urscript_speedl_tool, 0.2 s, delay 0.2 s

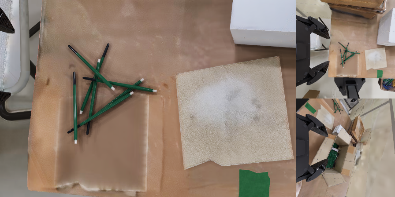R 242 456 67, -28 60 75, 94 1 34, 92. L -397 565 134, 16 99 0, -3 0 -100, 92. Camera 698, -30 95 12, 95 30 0

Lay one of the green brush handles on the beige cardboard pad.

speedl(in_tool([0.000, 0.000, 0.000, 0.00, 0.00, 0.00]), a=5) # right
rq_move(0) # right
speedl(in_tool([0.032, 0.011, 0.022, 0.01, -0.17, 0.29]), a=5) # left
rq_move(0) # left
